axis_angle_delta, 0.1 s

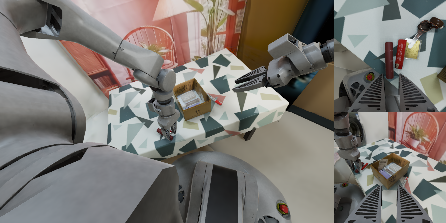R 494 -4 212, 11 76 -65, 99 -14 0, 40. L 292 261 37, -13 4 -99, 93 -33 -14, 37. Base. Head 25 54. Camera 29 48 643, 51 36 -78, 32 -92 -22

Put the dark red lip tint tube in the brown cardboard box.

right position: 0.0 0.0 0.0; rotation: 0.97 0.01 0.25 0.1; gripper: 4.2
left position: -0.6 0.0 -0.8; rotation: 0.00 0.84 0.55 0.6
base: 0.0 0.0 0.0
